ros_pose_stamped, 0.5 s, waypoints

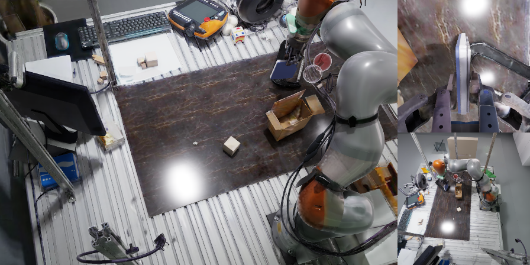R 640 -202 199, 0 0 -100, 98 -21 0, 19. Camera -88 536 1349, 40 -20 -89, -32 -94 7
pose: {position: {x: 0.6396, y: -0.2019, z: 0.1986}, orientation: {x: 0.776, y: 0.630, z: -0.001, w: 0.002}}
gripper: {position: 0.0185}

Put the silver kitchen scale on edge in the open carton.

pose: {position: {x: 0.4911, y: -0.1748, z: 0.3172}, orientation: {x: 0.666, y: 0.745, z: -0.004, w: 0.026}}
gripper: {position: 0.0000}
